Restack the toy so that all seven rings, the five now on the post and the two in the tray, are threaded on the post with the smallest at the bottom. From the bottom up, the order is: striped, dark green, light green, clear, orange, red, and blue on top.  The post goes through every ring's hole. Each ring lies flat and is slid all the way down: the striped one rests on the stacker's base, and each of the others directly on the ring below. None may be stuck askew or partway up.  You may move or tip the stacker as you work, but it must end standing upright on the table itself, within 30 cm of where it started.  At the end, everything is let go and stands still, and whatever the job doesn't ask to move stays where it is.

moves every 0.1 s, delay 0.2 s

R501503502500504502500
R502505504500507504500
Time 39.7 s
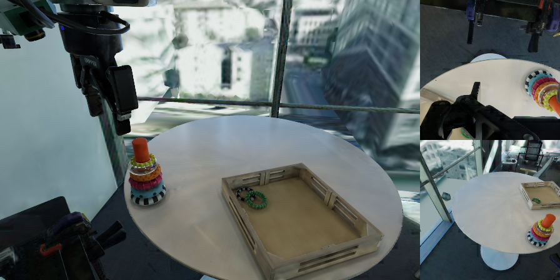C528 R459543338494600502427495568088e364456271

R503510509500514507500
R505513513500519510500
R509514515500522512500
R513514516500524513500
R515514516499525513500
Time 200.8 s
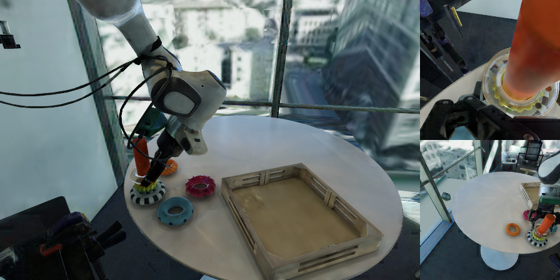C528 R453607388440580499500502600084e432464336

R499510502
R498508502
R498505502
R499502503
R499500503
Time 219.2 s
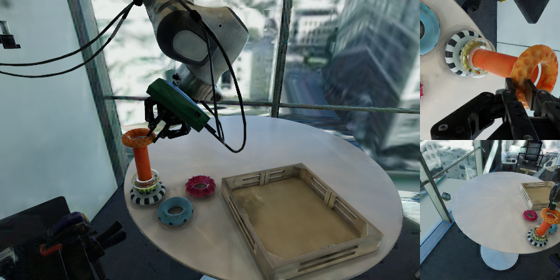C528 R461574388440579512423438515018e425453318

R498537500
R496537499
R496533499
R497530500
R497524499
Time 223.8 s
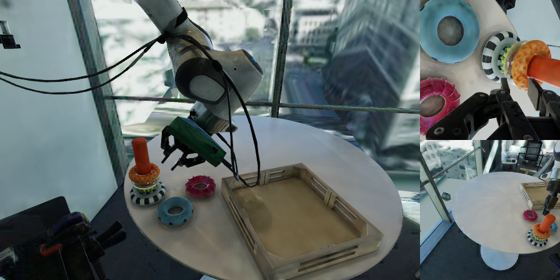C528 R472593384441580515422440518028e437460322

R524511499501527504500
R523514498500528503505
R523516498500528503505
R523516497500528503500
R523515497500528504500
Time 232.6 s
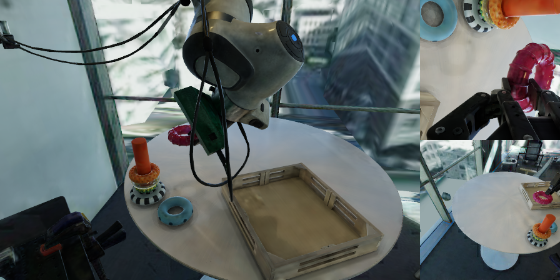C528 R488571386451572549450431552026e431454313

R447495493499497499490
R456500492
R461501493
R467501496501501497490
R470502497501501496490
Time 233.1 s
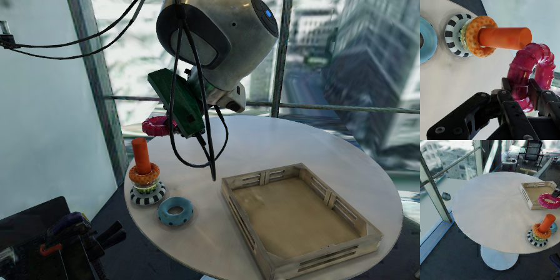C528 R473565385445572543446431548026e421450311

R473502498501501496490
R477502499502501496490
R484500499502501496490
R488501499502501496490
R490502500502501496490
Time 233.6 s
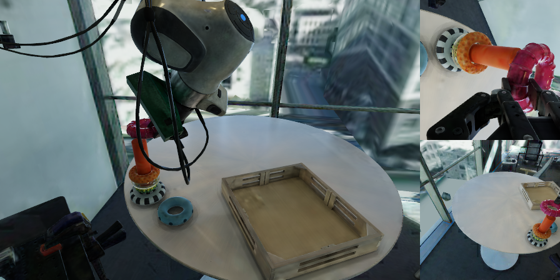C528 R464566384445572542447431549026e415448310

R490504500502501496490
R489505501502500496490
R488505501502500496490
R490504501502500496490
R492502501502500496490
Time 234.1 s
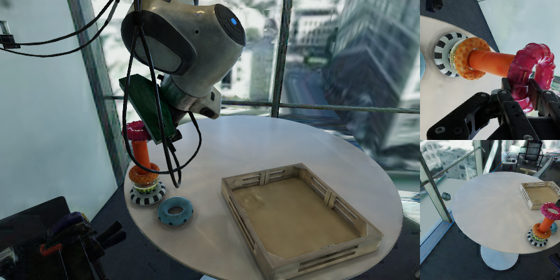C528 R461568383445572542447431549026e413447309

R495500500502500495490
R497499500503500495490
R497498501503501496490
R497498500502501497490
R498498499
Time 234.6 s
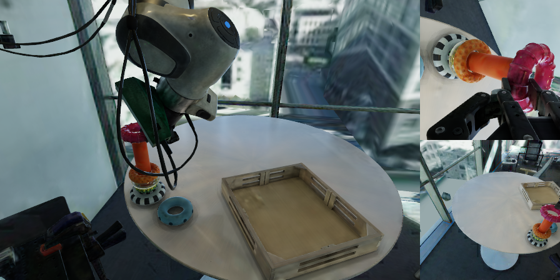C528 R459569384446572543446431549026e412447309

R500499498
R501500498
R502501499
R502501500
hold
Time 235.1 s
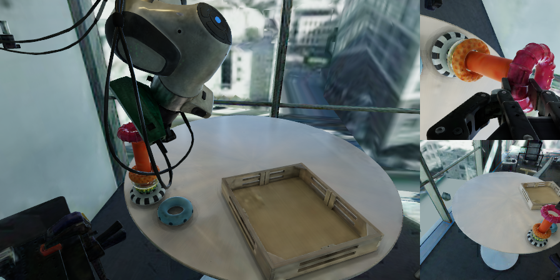C528 R458568384448573544445432548026e409446308

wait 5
R501501501
R501502501
R502502501
R502501501
R503501501
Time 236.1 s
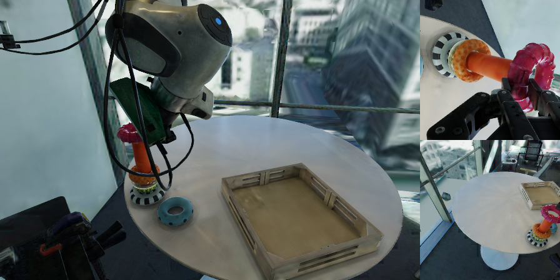C528 R458569383448573544445432548026e409446308

R503500500
R504500500
R504501500
R503501499
R502502499
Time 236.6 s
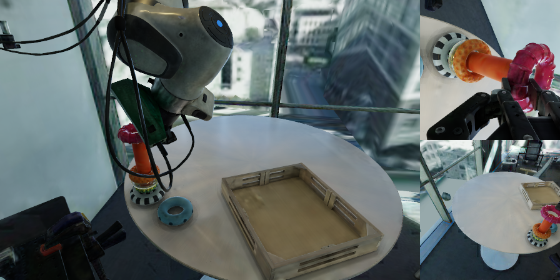C528 R458569383448573544445432548026e410446308

R502502499
R502502499
R502503499
R502504499
R502506499
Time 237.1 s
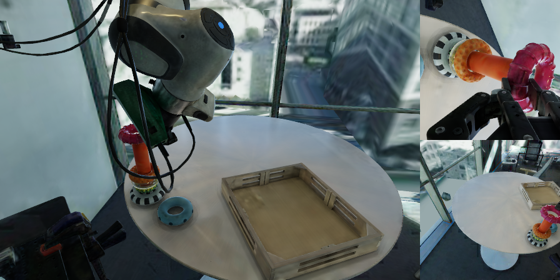C528 R459569383448573544445431548026e411446309

R502508499
R501509499
R501510500
R501520500
R501530501
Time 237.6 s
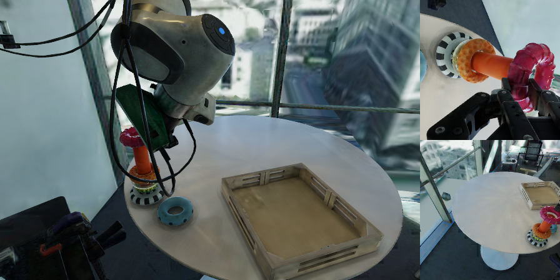C528 R459572383448573544445432548026e413447309

R500538501
R498540501
R497537501
R497528502
R498521503
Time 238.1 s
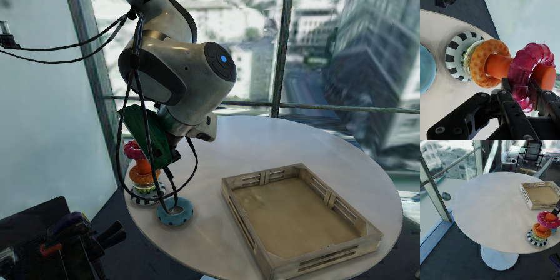C528 R460582383448573545446431548026e419449312

R499516503
R499513504
R499512503
R499510503
R499510503
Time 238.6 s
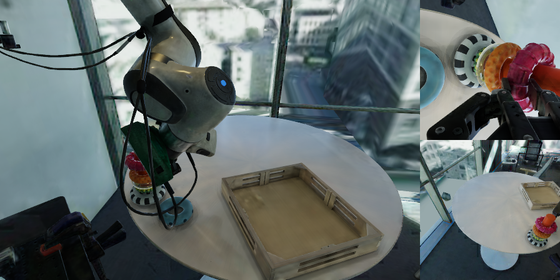C528 R459590382448572545446431548026e425452314

R499510503
R499511503
R498509503
R498506503
R499503503
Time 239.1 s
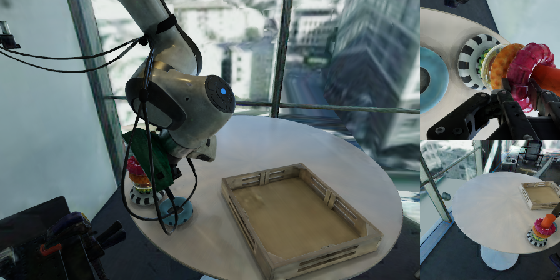C528 R459593382448572545446431548026e428453316

R499501502
R499501502
R499501502
hold
R499500500500500500514
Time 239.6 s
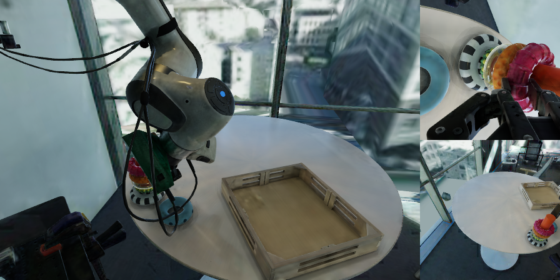C528 R459594383448573545445431548026e428454316

R500500499500500500507
R500500498500500500507
R500500498
hold
hold
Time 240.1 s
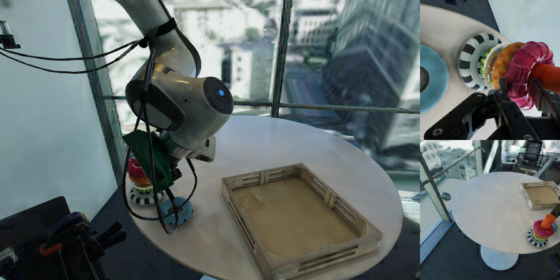C528 R459595383448573544445432548033e428454316

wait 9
R505492494
R511485488
R519475482
R525467477
R531476472499502500500
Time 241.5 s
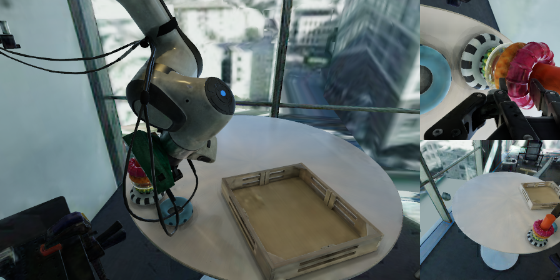C528 R460594382448573545445432548033e428453316

R533489467498504500500
R526498471498505501500
R524509472498505501500
R525516472498505501500
R527523471499505501500
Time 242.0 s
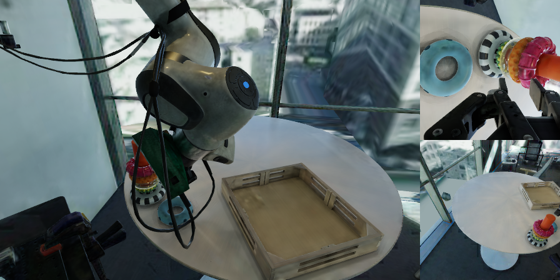C528 R471589372451574547446432550033e427452312

R531529469499506501500
R533533469499506500500
R533533472499506500500
R525524482499504500500
R519524490499503500500
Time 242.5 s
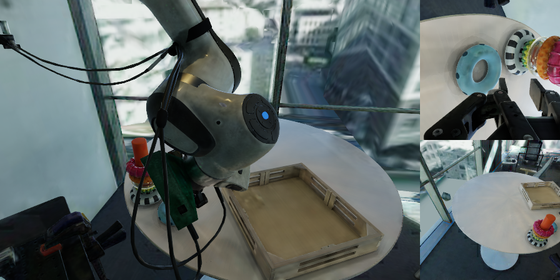C528 R479596361455574550451432555033e433455311

R515524496
R513525498500502499500
R512524499
R511518499
R509515500
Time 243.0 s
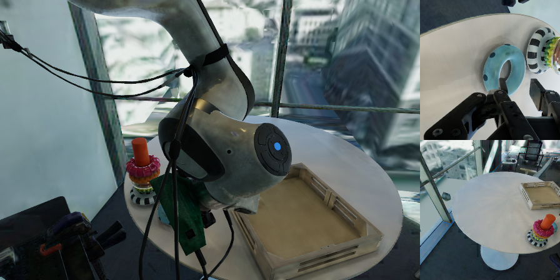C528 R483604357456574550453433557033e440459311

R509512501
R508512502
R508512503
R507513504
R507514504
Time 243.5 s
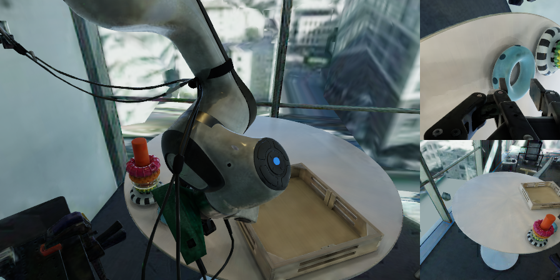C528 R483608357456574551453433557033e444462312

R506511504
R507508505
R507506505
R507504505
R507504505
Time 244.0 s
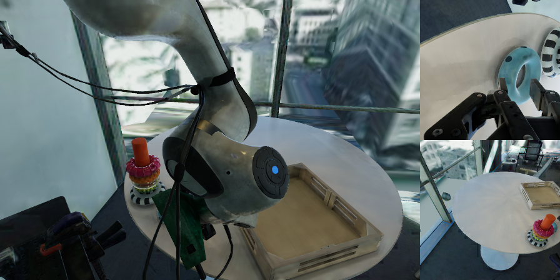C528 R483611357456574551453433557033e445463312

R507503504
R506503503
R504502502
R503501500
hold
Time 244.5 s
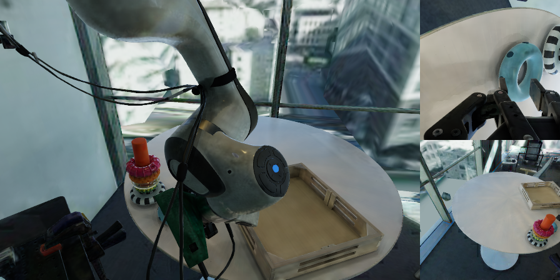C528 R484612358457574551453433557033e446464312

hold
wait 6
R497505502
R496509505
R495510505
R495512506
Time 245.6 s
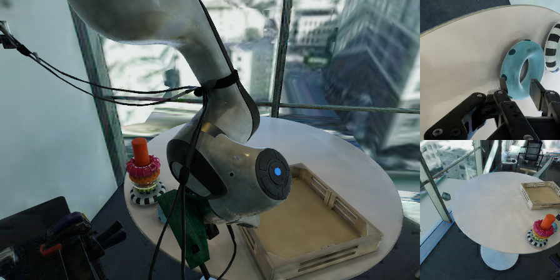C528 R485612358457574552453433557033e447465312

R496512505
R497510504
R497509503
R498508504
R498509504
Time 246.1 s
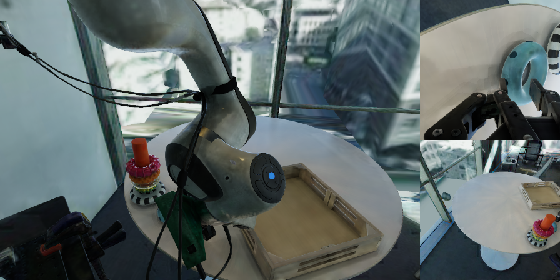C528 R483615360457574552454433558033e449466313

R497509504
R497510504
R497510504
R498508504
R499506503
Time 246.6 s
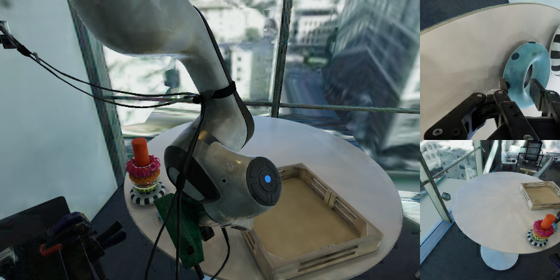C528 R482617361457574552454432558033e449467313

R500504502
R500504501
R500504501
R500503501
R500503500
hold
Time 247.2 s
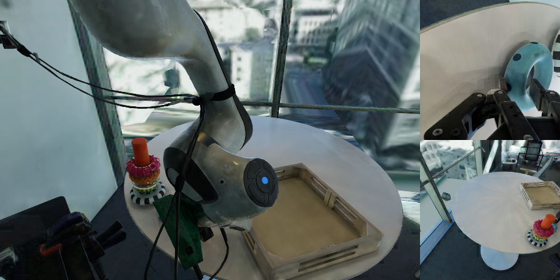C528 R482618362457574552453433557033e450468314

hold
R501500498
hold
hold
hold
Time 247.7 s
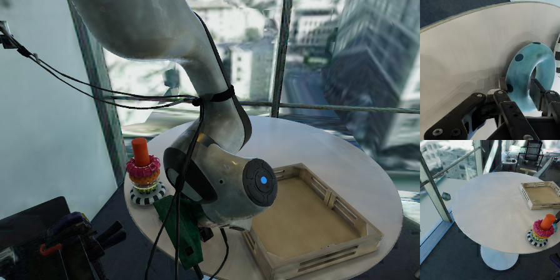C528 R482619362457574551453433557033e450468314

hold
hold
R499499501500500500480
R500499500500500500480
R500499500500500500483
R500500499499500500486
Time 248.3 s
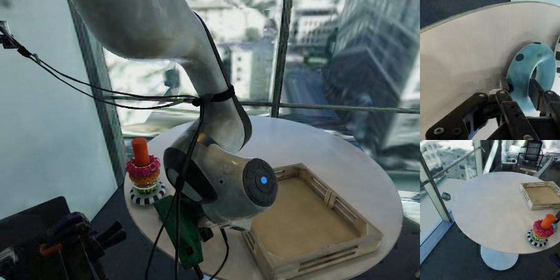C528 R482619362457574551453433557028e450468314

R500500499500500500486
R499500500500500500486
R499500500
R499500500
R499500500
R499500500
R499488500
R499477500
R499461500
R498446499499498501490
R494430497499496501490
R491420496498494501490
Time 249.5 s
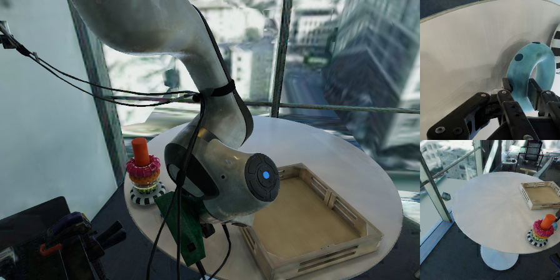C528 R483615363458574552452433557026e448466314

R489415495498493501490
R487414494497493501490
R487415493497493501490
R486417493497493501490
R477426502497493501490
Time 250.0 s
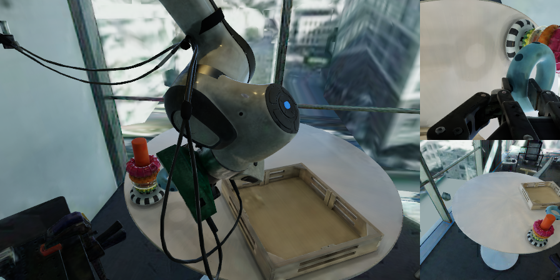C528 R484589364454574549447432551026e433455310

R470435512496494501490
R463459521496496501490
R458479525496498501490
R456495524496499502490
R465502517497501502490
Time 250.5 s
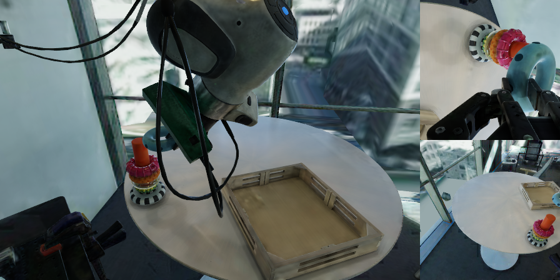C528 R477565369450574546443432547026e417448307

R472504514497502500490
R478504512497503500490
R479503512498503499490
R481502511498503499490
R483501509498503499490
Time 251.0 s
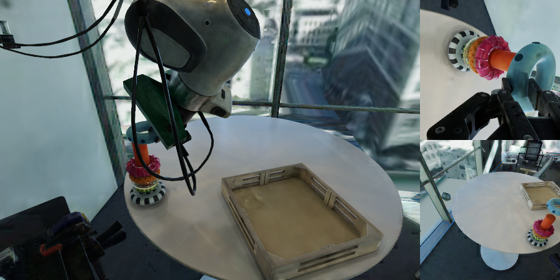C528 R466566377447573543443432546026e413447307

R488499505497503499490
R490500503497503499490
R491501502498503499490
R491502503498503499490
R490503503498503499490
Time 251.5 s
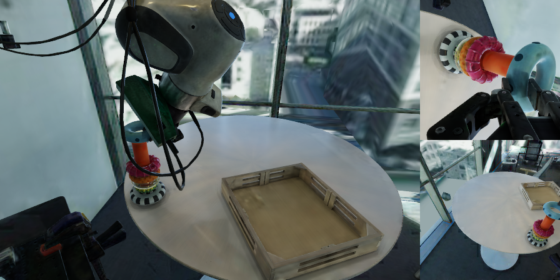C528 R462567381448573543443432546026e411446308

R490503504498502499490
R491502503
R493501501
R496500499498502499490
R497499498498503500490
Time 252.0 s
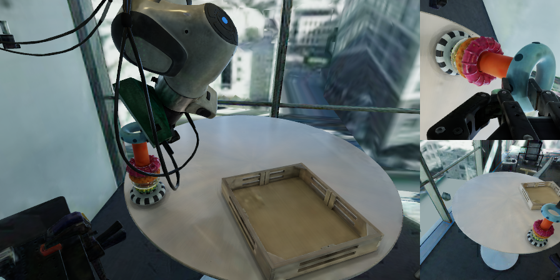C528 R460568383448573543443432546026e411446308

R497499498498503500490
R497499498
R498498499
R499498499
R500498499
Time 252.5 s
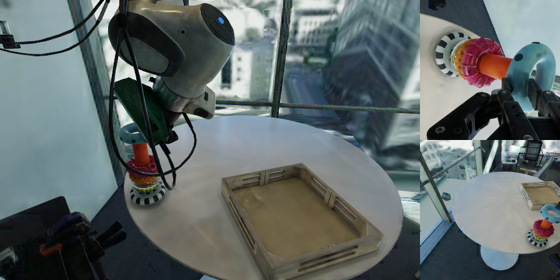C528 R459569383448574543444433548026e410446308

hold
R501500498
R501501499
hold
hold
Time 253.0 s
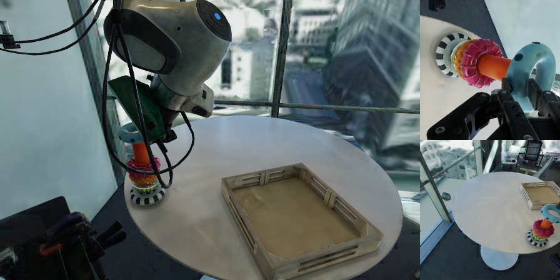C528 R459568382449574543444433550026e408446308

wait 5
R501502501
R501502501
R501503501
R501504501
R501504501
R501504501
R501505501
R501506501
R502508501
R502509501
R502510501
R502512501
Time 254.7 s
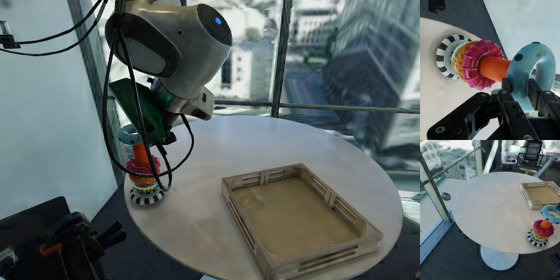C528 R458569382449574543445433550026e409446308

R502514501
R502523502
R501529502
R501532502
R501525501
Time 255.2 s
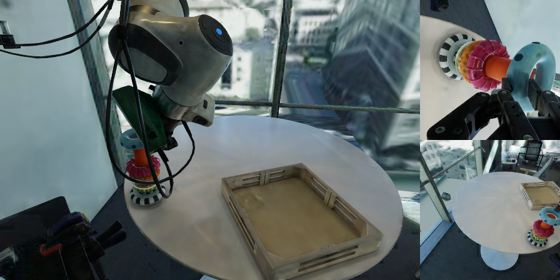C528 R459573382449574544445433550026e412447309

R501521501
R501518502
R501516502
R501515503
R501512502
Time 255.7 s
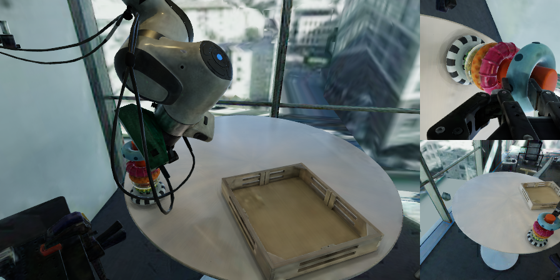C528 R459582382448574544446433550026e418449312

R501512502
R501512502
R501512502
R501511502
R501508502
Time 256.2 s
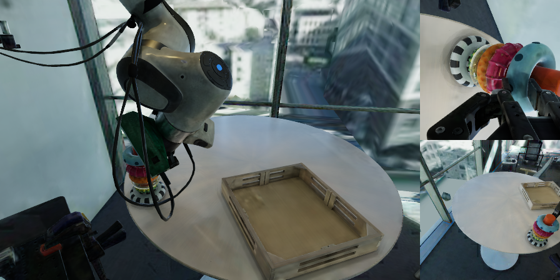C528 R459585382448574544446433550026e420450313

R501506503
R501504503
R501503503
R501502503
R501502502
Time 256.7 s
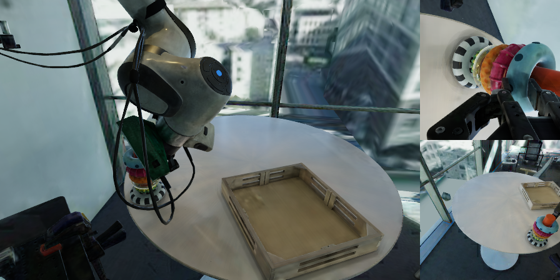C528 R459587382449574544445433550026e422450314

R501501501500499499514
R502500500500499500508
R502500500500500500508
hold
hold
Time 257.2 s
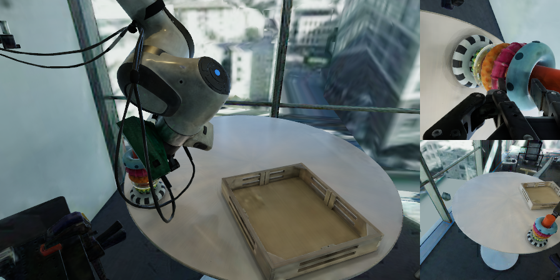C528 R459588383449574543444433549034e422450314

hold
hold
hold
hold
hold
